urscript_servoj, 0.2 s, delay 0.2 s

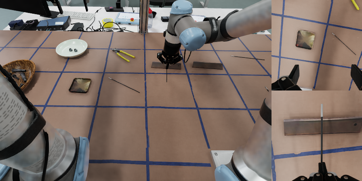R joints 103 -70 110 -138 -92 19, 536 -120 68, 12 -1 -99, -10 -100 0, 2. L joints -84 -88 -88 -95 88 -5, 481 277 362, -1 -4 -100, 19 -98 4, 88. Camera -90 41 591, 65 1 -76, 2 -100 1
servoj([1.7987, -1.2139, 1.9190, -2.4032, -1.6044, 0.3312]) # right
rq_move(249) # right
servoj([-1.4735, -1.5370, -1.5404, -1.6632, 1.5357, -0.0935]) # left
rq_move(2) # left

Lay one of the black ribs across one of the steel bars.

servoj([1.8027, -1.2041, 1.9127, -2.4074, -1.6011, 0.2998]) # right
rq_move(255) # right
rq_move(0) # left
